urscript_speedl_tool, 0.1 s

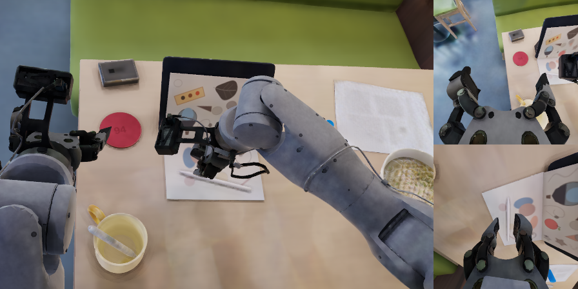R 149 776 379, -22 98 3, 16 0 99, 31. L -101 618 350, 0 58 82, 100 0 1, 121. Camera 840, 20 85 48, 97 -23 0

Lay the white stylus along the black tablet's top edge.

speedl(in_tool([0.014, -0.019, 0.039, 0.07, 0.07, 0.01]), a=5) # right
rq_move(192) # right
speedl(in_tool([0.000, 0.000, 0.000, 0.00, 0.00, 0.00]), a=5) # left
rq_move(0) # left
